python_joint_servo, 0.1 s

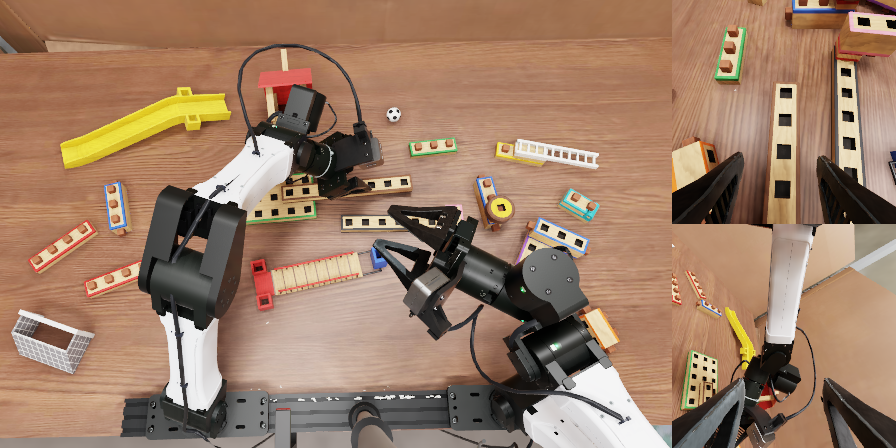R joints 26 41 27 14 -35 -60, 218 -37 311, 49 87 2, 42 -26 87, 53. L joints -21 122 86 -29 40 56, 408 -23 75, 6 -71 -70, -100 -7 -1, 54. Camera 27 32 872, 34 0 -94, -2 -100 -1
right.servo_j([0.450, 0.723, 0.472, 0.243, -0.606, -1.039])
right.gripper.move(0.053)
left.servo_j([-0.372, 2.132, 1.496, -0.509, 0.690, 0.974])
left.gripper.move(0.054)

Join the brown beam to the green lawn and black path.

right.gripper.move(0.054)
left.servo_j([-0.387, 2.149, 1.492, -0.509, 0.668, 0.965])
